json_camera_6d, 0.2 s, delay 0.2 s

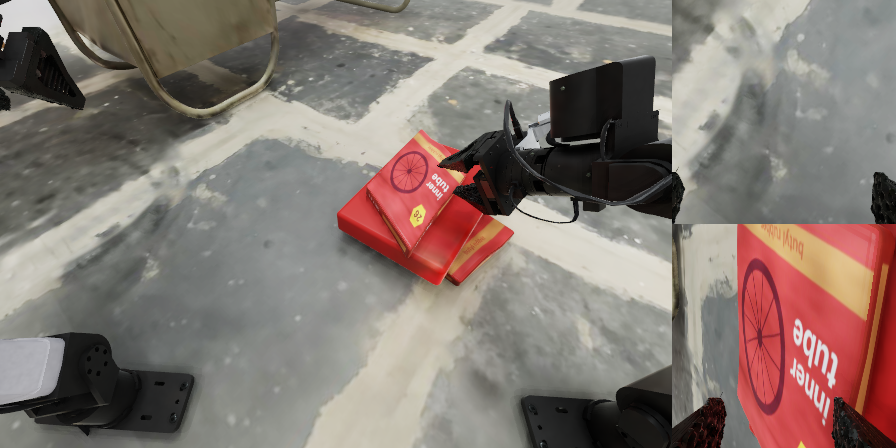R 192 -77 447, -45 -12 89, 56 74 38, 55. L -351 -147 320, 3 18 98, 100 2 -4, 94. Camera 462, -3 -60 -80
{"right": {"position": [0.192, -0.077, 0.447], "rotation": [0.697, -0.666, 0.265, 0.560, 0.737, 0.379], "gripper": 0.055}, "left": {"position": [-0.351, -0.147, 0.320], "rotation": [0.025, -0.983, 0.181, 0.999, 0.018, -0.039], "gripper": 0.094}}

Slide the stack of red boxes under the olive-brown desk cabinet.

{"right": {"position": [0.236, -0.036, 0.443], "rotation": [0.651, -0.705, 0.283, 0.641, 0.710, 0.293], "gripper": 0.055}, "left": {"position": [-0.351, -0.147, 0.320], "rotation": [0.025, -0.983, 0.181, 0.999, 0.018, -0.039], "gripper": 0.094}}
